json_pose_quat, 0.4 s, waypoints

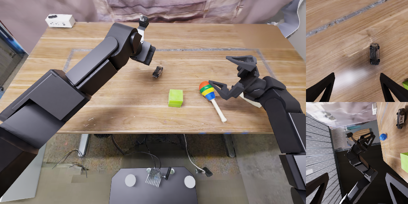R 527 -216 175, 41 90 13, -16 22 -96, 98. L 650 50 130, 48 -22 -85, -44 -90 -2, 77. Base. Camera 218 21 513, 50 -3 -87, -2 -100 2
{"right": {"position": [0.527, -0.216, 0.175], "rotation": [0.749, -0.622, 0.217, -0.071], "gripper": 0.098}, "left": {"position": [0.650, 0.050, 0.130], "rotation": [0.055, 0.936, -0.218, 0.271], "gripper": 0.077}, "base": [0.000, 0.000, 0.000]}

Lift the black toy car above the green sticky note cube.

{"left": {"position": [0.655, -0.017, 0.118], "rotation": [0.060, 0.940, -0.223, 0.251], "gripper": 0.070}, "base": [0.000, 0.000, -0.001]}
